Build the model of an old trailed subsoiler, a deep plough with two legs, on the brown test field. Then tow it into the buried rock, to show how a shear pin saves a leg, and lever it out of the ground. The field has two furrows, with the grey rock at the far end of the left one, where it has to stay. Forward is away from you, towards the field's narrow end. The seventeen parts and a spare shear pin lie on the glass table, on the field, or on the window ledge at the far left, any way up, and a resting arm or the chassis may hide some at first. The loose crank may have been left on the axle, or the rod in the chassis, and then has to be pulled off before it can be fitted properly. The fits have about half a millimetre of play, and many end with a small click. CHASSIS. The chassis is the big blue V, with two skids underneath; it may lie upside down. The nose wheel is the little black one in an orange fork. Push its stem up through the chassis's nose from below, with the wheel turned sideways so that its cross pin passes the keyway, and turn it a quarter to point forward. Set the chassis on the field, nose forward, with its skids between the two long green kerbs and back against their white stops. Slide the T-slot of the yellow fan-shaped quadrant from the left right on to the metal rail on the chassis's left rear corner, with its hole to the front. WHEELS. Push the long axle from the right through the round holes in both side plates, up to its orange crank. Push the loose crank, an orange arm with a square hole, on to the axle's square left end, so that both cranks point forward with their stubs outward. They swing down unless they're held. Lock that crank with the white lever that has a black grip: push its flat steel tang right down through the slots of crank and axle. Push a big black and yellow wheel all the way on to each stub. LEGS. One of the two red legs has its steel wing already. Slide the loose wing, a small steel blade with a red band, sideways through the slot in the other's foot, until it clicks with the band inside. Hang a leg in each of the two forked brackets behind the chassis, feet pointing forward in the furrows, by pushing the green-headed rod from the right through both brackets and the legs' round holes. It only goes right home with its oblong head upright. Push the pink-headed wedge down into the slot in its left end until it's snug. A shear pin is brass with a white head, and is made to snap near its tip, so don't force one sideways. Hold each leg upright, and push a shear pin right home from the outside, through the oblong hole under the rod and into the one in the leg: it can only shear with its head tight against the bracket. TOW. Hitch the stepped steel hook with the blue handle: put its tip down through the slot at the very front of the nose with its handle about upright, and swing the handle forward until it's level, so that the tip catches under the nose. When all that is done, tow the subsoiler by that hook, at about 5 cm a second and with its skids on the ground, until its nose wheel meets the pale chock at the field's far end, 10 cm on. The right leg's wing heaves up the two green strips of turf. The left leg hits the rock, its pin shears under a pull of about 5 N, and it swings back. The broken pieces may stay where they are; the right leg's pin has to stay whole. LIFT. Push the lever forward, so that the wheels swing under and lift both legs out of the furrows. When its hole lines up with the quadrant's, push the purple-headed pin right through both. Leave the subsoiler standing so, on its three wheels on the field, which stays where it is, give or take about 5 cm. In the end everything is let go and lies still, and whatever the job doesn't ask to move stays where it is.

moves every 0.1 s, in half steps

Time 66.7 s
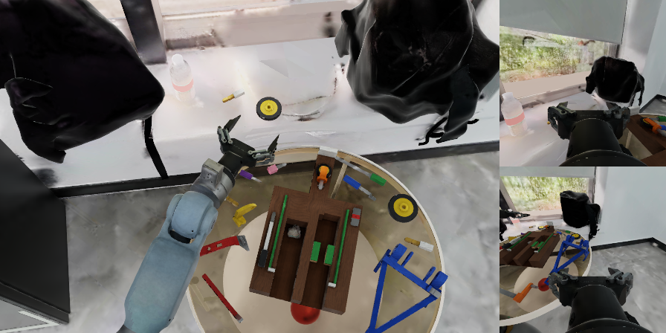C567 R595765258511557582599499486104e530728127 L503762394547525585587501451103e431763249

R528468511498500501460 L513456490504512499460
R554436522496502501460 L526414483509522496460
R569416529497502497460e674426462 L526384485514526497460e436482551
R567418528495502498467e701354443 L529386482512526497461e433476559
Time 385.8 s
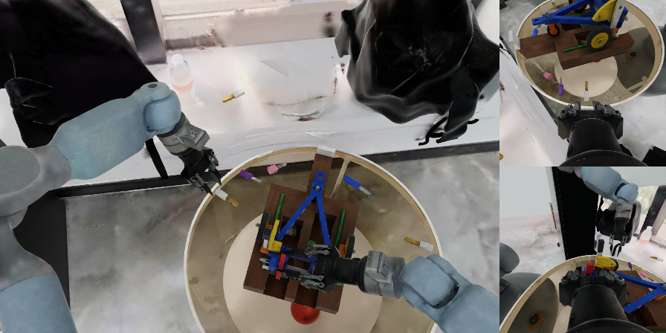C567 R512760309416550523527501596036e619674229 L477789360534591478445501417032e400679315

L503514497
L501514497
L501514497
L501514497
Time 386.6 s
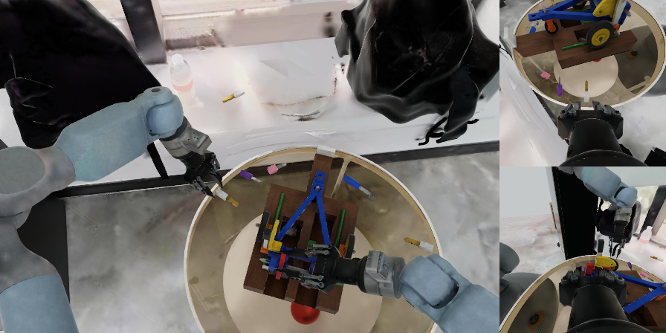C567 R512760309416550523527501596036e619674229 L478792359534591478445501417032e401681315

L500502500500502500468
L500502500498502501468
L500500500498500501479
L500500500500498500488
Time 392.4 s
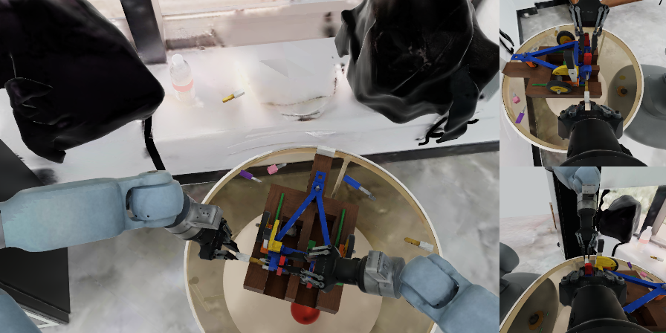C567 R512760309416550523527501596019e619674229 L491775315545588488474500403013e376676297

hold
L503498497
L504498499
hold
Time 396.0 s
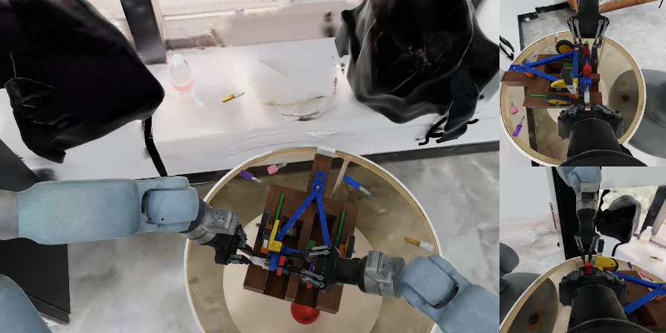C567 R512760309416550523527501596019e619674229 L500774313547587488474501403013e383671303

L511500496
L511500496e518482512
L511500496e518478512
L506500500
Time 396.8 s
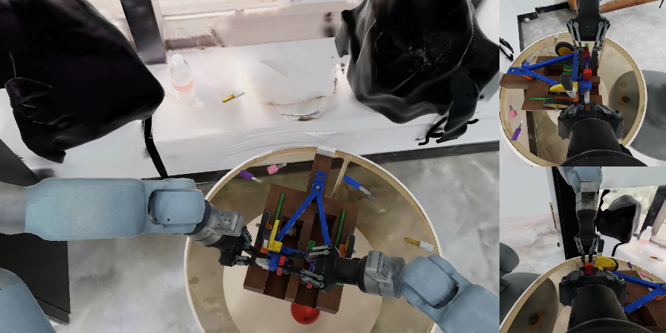C567 R512760309416550523527501596019e619674229 L502774312547587488474501403013e386669305

L504498499e511484506
L500500500
hold
hold
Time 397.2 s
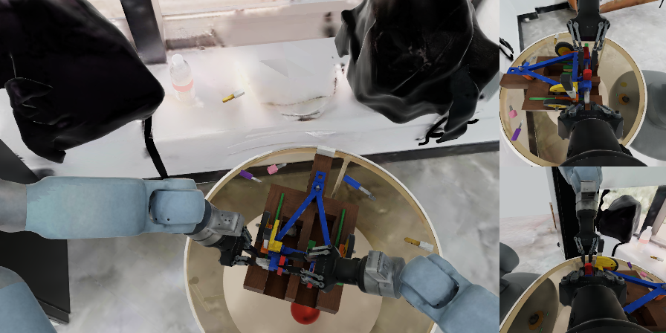C567 R512760309416550523527501596019e619674229 L502774312547587488474501403013e387667305

hold
R500500500500500500514 L500500500500500500515
R498500501500500500514 L500500500500500500515
R498500501500500500511 L500500500500500500513
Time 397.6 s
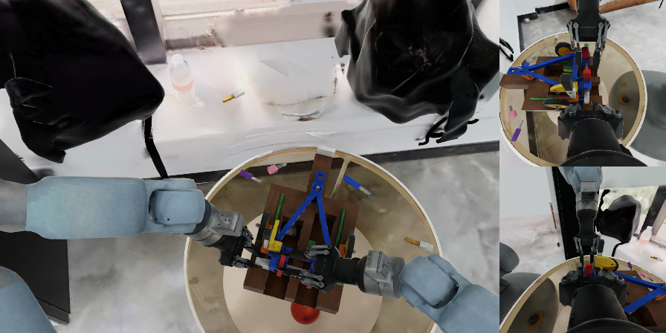C567 R512760309416550523527501596030e619674229 L502774312547587488474501404025e387667305

L500500500500500500505
Le505492502
Le505492502
hold
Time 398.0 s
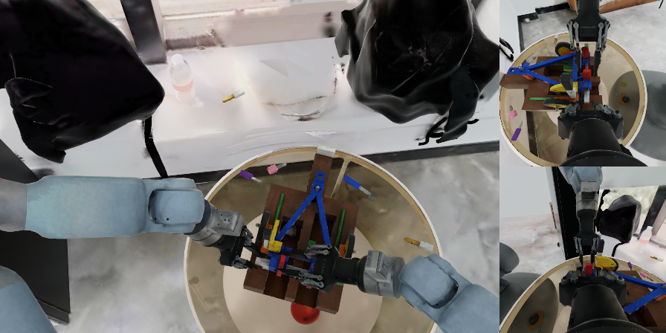C567 R512760309416550523527501596032e619673228 L502774312547587488474501404028e386666305

hold
hold
R534472493 L483466500500500500508
R566444487 L463430499500500500508
R584430501503506501500 L474408504501498497506
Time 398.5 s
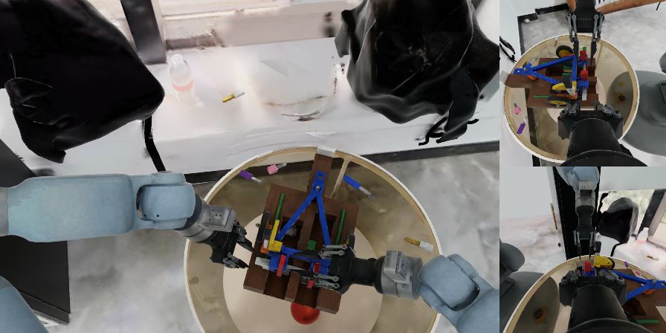C567 R520753308416550523527501596032e621670221 L498765312547587488474500403035e381664300

R582430507503510501500 L493404498
R575446510502510499500 L512414497500500496500
R567458512503508501500 L519426499502500493500
R563468512503506501500 L519438499500500494500
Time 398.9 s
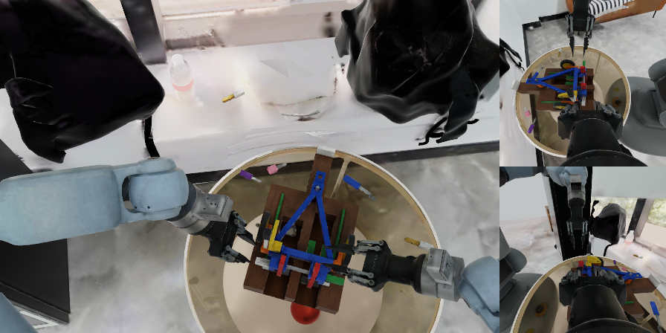C567 R535743309417549528532501595032e623667209 L500749311550586487474501403036e378660296

R570486514502508499500 L530444495499500492500e508470499
R572500513503510501500 L539450495498500490500e515466505
R572508513501510502500 L539456495499502492500
R571516511500510500500 L547470494497500488500
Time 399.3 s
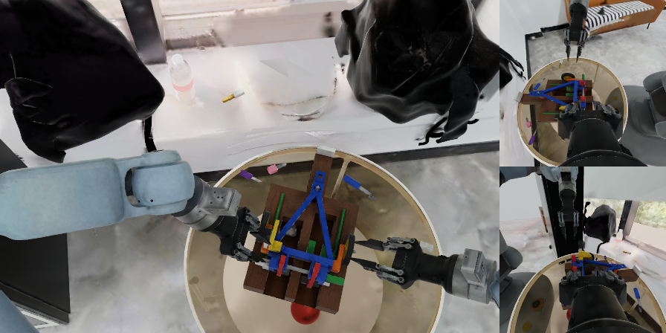C567 R548742311419548534538500592032e624668204 L508739309556582485474501404036e380656297

R571520511500508500500 L558478495499500486500
R572524508500508500500 L558488488497500486500e530484523
R573524510501510502500 L552512490496500489500e534488526
R573524510501510502500 L541538495496500491500
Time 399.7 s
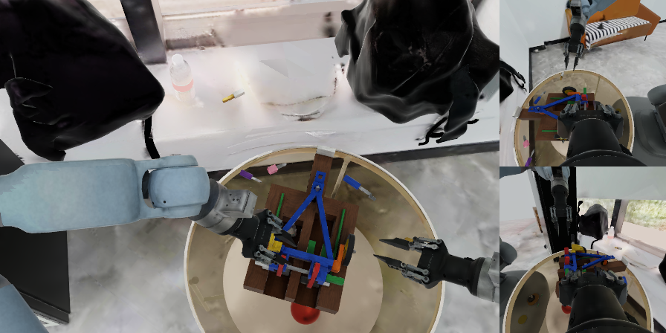C567 R562746313421547538543499590032e624670203 L520738307564575484474502404036e386654302

R572526508500510500500 L538548492496500491500
R573524510500508500500 L529556491496500495500
R575524510500508500500 L519562495497500497500
R573524510500510500500 L516564498499498496500
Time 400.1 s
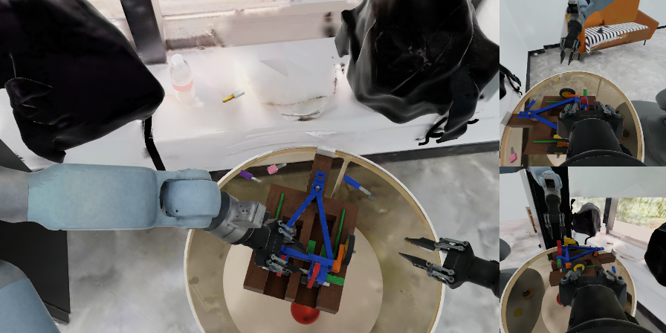C567 R576751315423547543548499587032e624672203 L526749305568571483474502404036e391658307

R570528509500510500500 L508540499
R569532507500508500500 L499516498
R568532508500508500500 L500502504
R563540508500508500500 L500500504
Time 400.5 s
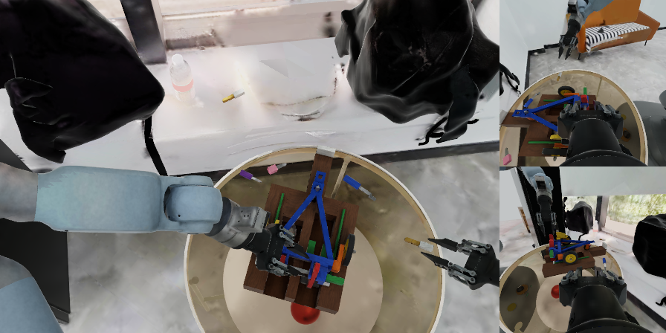C567 R590757317425546548553499585032e624675206 L526752305568571483474501403036e393660309

R559548507500506500500
R556552506500506500500
R552554507500506500500
R549558504500506500500
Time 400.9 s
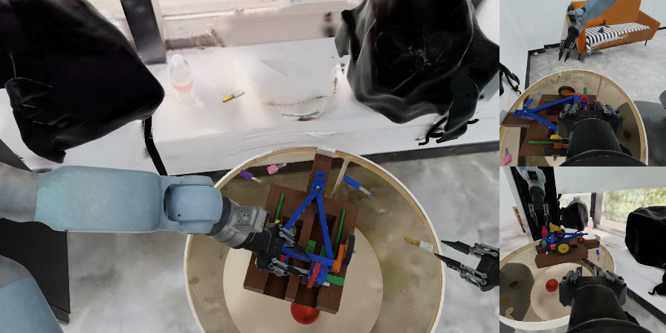C567 R599767319427545551557499582032e623681212 L526752305568571483474501403036e393660309

R542556503
R530538501499504498500
R525530503
R523526504500504500500
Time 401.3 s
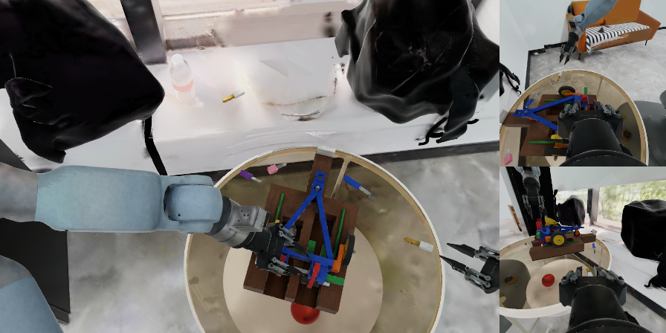C567 R605775319428545553559499581032e622686217 L526752305568571483474501403036e393660309

R522528500
R519522499
R516518502
R511514502
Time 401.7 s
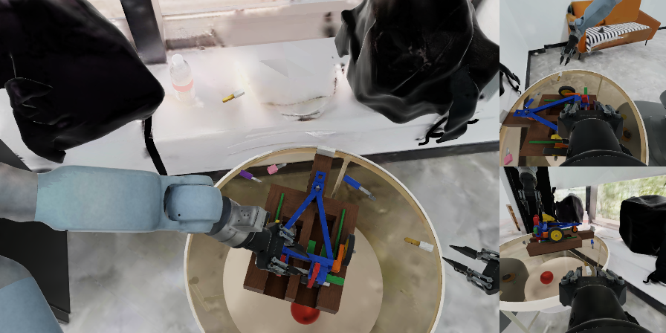C567 R608779320428545553559499581032e621690220 L526752305568571483474501403036e393660309

R511512502500502500500
R511510500
R508510499e495500515
R509510501e496498517
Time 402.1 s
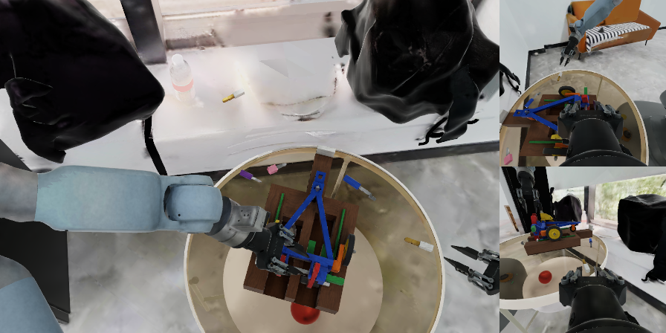C567 R610781320429545554560500580032e620692222 L526752305568571483474501403036e393660309

R508510499
R506502500
R501502497
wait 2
R500502500 L504504499
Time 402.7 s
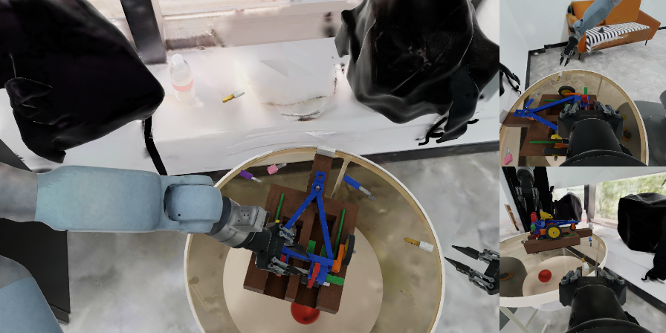C567 R610782320429545554560500580032e619692223 L526752305568571483474501403036e393660309

R500504500 L507508497
R498506501502502499500 L509510496
R496504501 L509508496
R495504498 L510508498
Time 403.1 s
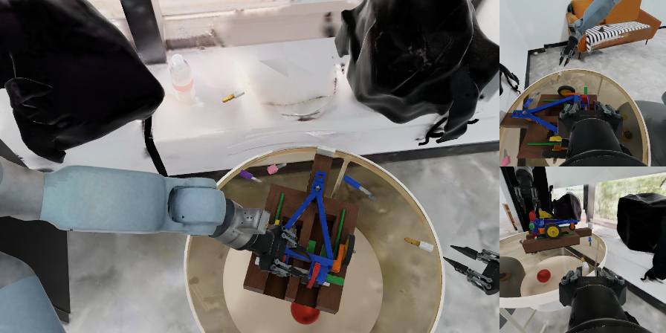C567 R610783320429545555561499579032e619692223 L528754305568571483474501403036e395660310

R496504500 L510508498
R496504501 L509508496
R496506501 L509508496
R496506500 L511508496
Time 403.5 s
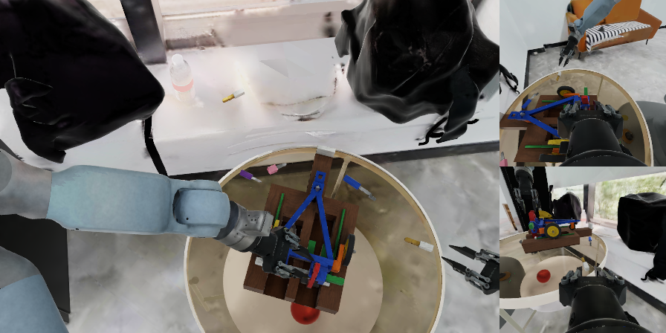C567 R609784321429545555561499579032e619692223 L530756304568571483474501403036e397661311

R496504501 L511508496
R496504501e496496512 L509508496
R496506501e495498515 L509508496
R498504501 L510508498
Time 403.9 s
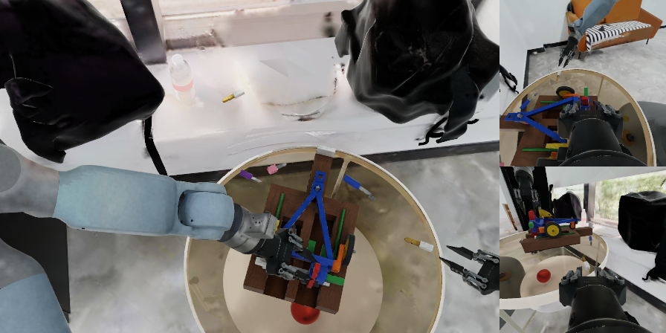C567 R608785321429545555561499579032e619692225 L531758304568571483474501403036e399662313

R499502503 L509508496
R499502503 L510508498
R497502503 L509506496
R495506504 L506502498
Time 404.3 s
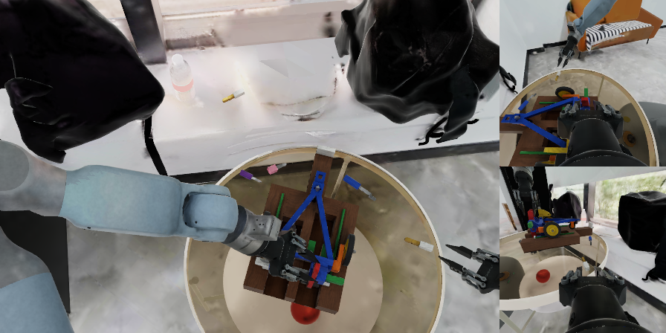C567 R608785322429545555561499579032e619692225 L533759304568572483474501403036e401662314

R493508505
R493510505
R495510504
R493510505
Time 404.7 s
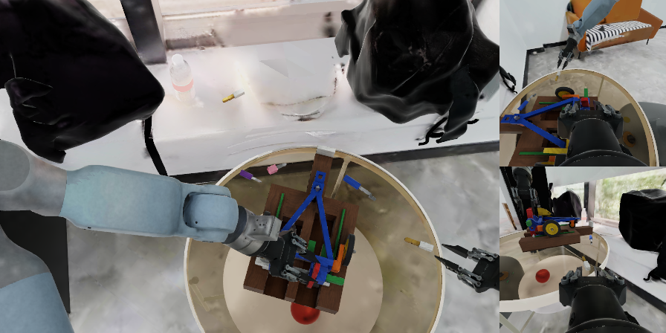C567 R607787322429545555561499580032e618694227 L533759303568571483474501403036e401662314

R493508505
R493508505
R493510505
R493510505
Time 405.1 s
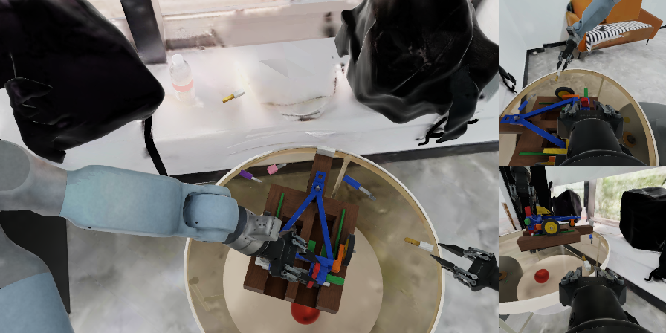C567 R605789323429545555561499580032e617695228 L533759303568571483474501403036e401662314

R495508504
R496508506
R494508507
R492508507
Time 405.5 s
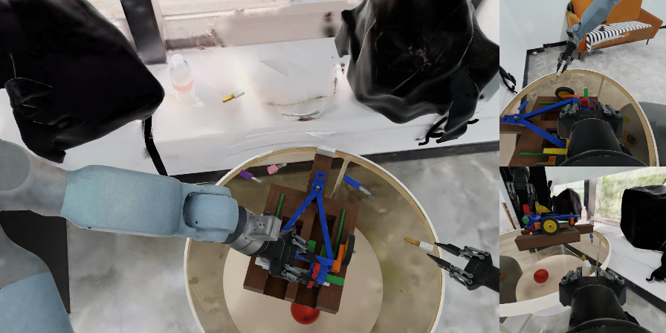C567 R604791324429545554561499580032e617696229 L533759303568571483474501403036e401662314

R494508507
R494508507
R497504503
hold
